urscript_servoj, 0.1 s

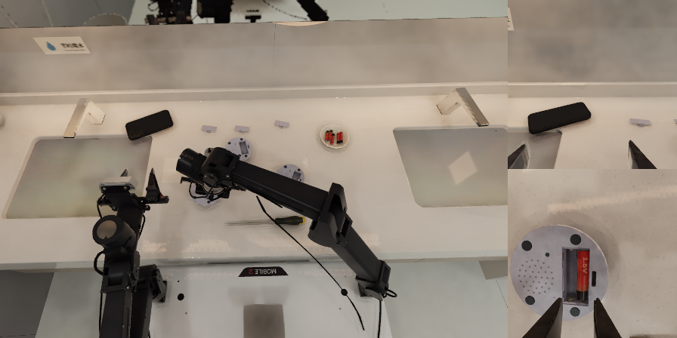R joints 64 131 129 -72 12 70, 257 135 85, 27 16 -95, -11 -97 -19, 20. L joints 7 15 15 1 7 -2, 258 311 191, 100 -1 -2, -1 -100 4, 64. Camera -80 21 826, 48 -1 -88, -2 -100 -1
servoj([1.1096, 2.2830, 2.2512, -1.2588, 0.2057, 1.2195]) # right
rq_move(198) # right
servoj([0.1162, 0.2656, 0.2594, 0.0173, 0.1222, -0.0426]) # left
rq_move(68) # left

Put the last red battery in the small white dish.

servoj([1.1318, 2.3470, 2.3347, -1.2921, 0.2289, 1.2655]) # right
rq_move(195) # right
rq_move(70) # left
